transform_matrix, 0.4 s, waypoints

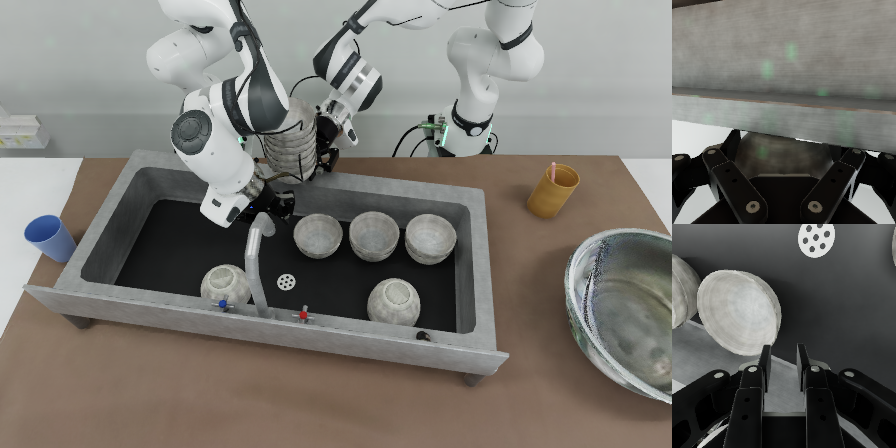R 491 -153 133, -19 29 -94, 10 -94 -31, 25. L 348 -127 135, 87 -48 -10, 48 88 -1, 86. Camera 1046 -44 895, -58 2 -81, 1 100 2
right matrix: 0.977 0.105 -0.188 0.491 0.157 -0.944 0.289 -0.153 -0.147 -0.312 -0.939 0.133; gripper: 0.025
left matrix: -0.095 0.480 0.872 0.348 0.038 0.877 -0.479 -0.127 -0.995 -0.012 -0.102 0.135; gripper: 0.086

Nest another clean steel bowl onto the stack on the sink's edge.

right matrix: 0.972 0.108 -0.208 0.497 0.164 -0.946 0.279 -0.134 -0.166 -0.306 -0.937 0.106; gripper: 0.026
left matrix: -0.096 0.480 0.872 0.348 0.038 0.877 -0.479 -0.127 -0.995 -0.013 -0.102 0.135; gripper: 0.082
